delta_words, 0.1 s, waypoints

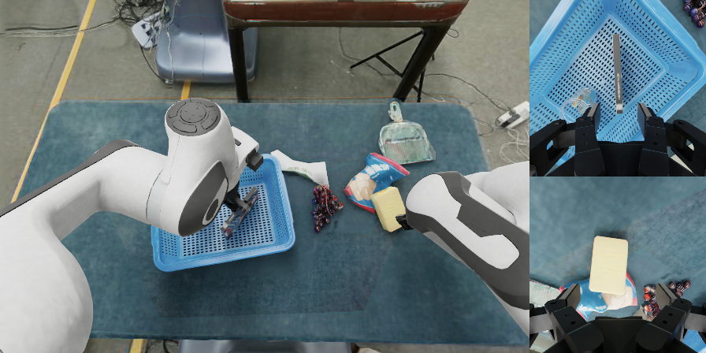R 336 687 225, -14 96 22, -83 1 -56, 85. L -92 653 230, 1 100 -1, 78 -1 -62, 42. Camera 853, -1 91 41, 100 1 0

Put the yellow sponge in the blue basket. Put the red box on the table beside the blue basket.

R right 5 down 27 away 16 tipaway 1 cw 5 tipleft 1 L right 14 down 28 away 17 ccw 3 close 1
